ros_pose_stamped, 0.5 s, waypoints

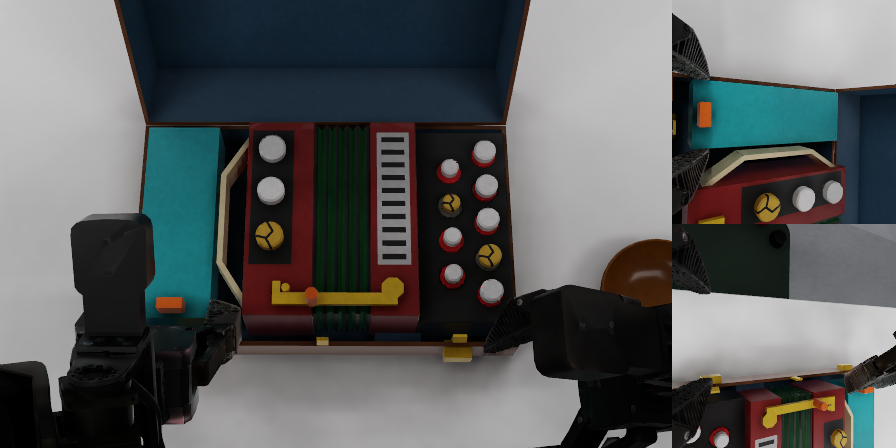R 309 -104 94, -1 58 -82, 100 4 1, 75. L 390 155 48, 58 2 -82, 4 -100 1, 64. Camera 159 0 861, 36 2 -93, 3 -100 -1
right_pose: {position: {x: 0.3093, y: -0.1038, z: 0.0938}, orientation: {x: -0.660, y: -0.687, z: -0.213, w: 0.214}}
right_gripper: {position: 0.0753}
left_pose: {position: {x: 0.3903, y: 0.1550, z: 0.0479}, orientation: {x: -0.953, y: -0.019, z: -0.302, w: 0.003}}
left_gripper: {position: 0.0640}

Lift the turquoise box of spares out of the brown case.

right_pose: {position: {x: 0.3075, y: -0.1061, z: 0.0890}, orientation: {x: -0.662, y: -0.687, z: -0.213, w: 0.213}}
right_gripper: {position: 0.0761}
left_pose: {position: {x: 0.3895, y: 0.1553, z: 0.0460}, orientation: {x: -0.953, y: -0.018, z: -0.302, w: 0.003}}
left_gripper: {position: 0.0496}
